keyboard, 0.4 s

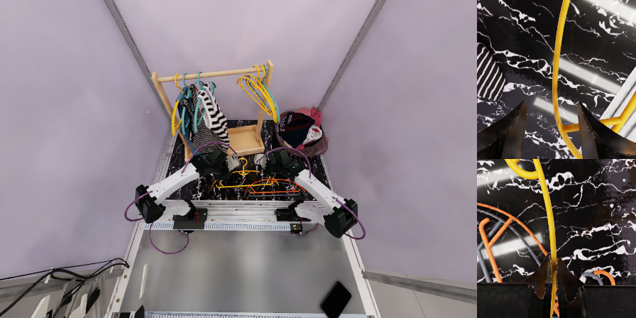R 129 793 393, -67 69 28, 27 -13 96, 4. L -99 790 375, 40 87 30, 40 12 -91, 45. Camera 952, -1 86 52, 100 1 0

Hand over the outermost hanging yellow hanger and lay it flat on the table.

R> x4 L> d2 f6 w2 x1
